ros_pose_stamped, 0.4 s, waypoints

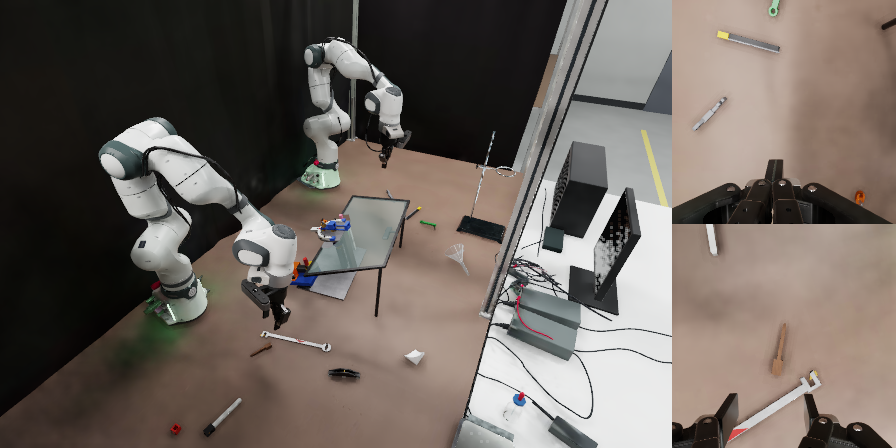R 376 -494 126, -10 -18 -98, -95 31 5, 57. L 381 401 282, -5 1 -100, 4 -100 -2, 1. Camera 954 -1103 1122, -39 70 -60, 88 48 0
right_pose: {position: {x: 0.3761, y: -0.4935, z: 0.1263}, orientation: {x: 0.588, y: -0.803, z: 0.041, w: 0.095}}
right_gripper: {position: 0.0575}
left_pose: {position: {x: 0.3810, y: 0.4011, z: 0.2820}, orientation: {x: -0.999, y: -0.021, z: 0.025, w: 0.008}}
left_gripper: {position: 0.0007}

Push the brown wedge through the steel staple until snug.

right_pose: {position: {x: 0.3734, y: -0.4943, z: 0.1070}, orientation: {x: 0.521, y: -0.845, z: 0.059, w: 0.104}}
right_gripper: {position: 0.0572}
left_pose: {position: {x: 0.3810, y: 0.4011, z: 0.2820}, orientation: {x: -0.999, y: -0.020, z: 0.026, w: 0.007}}
left_gripper: {position: 0.0005}
